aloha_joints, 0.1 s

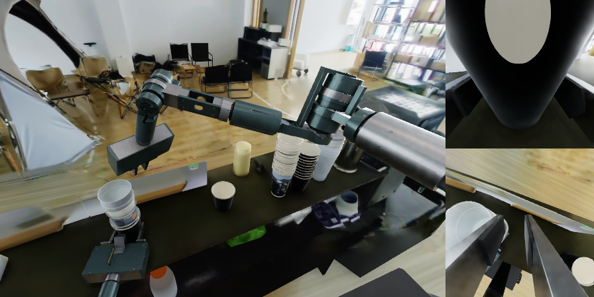R joints 1 98 15 -57 64 78 37, 629 51 247, 46 23 -86, 45 -89 0, 23. L joints -82 -86 138 -91 98 34 -98, 594 125 32, 97 -25 -7, -25 -97 0, 70. Torso joints 276. Base. Head -20 35. Camera 99 -19 654, 77 -28 -58, -33 -94 1
[-1.435, -1.495, 2.406, -1.580, 1.703, 0.592, -1.712, 0.87, 0.018, 1.709, 0.258, -0.996, 1.120, 1.362, 0.649, 0.29, 0.276, 0.000, 0.000, 0.000, -0.352, 0.619]

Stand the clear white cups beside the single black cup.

[-1.435, -1.495, 2.406, -1.580, 1.703, 0.592, -1.712, 0.83, 0.028, 1.788, 0.282, -0.934, 1.134, 1.363, 0.603, 0.29, 0.276, 0.000, 0.000, 0.000, -0.351, 0.617]
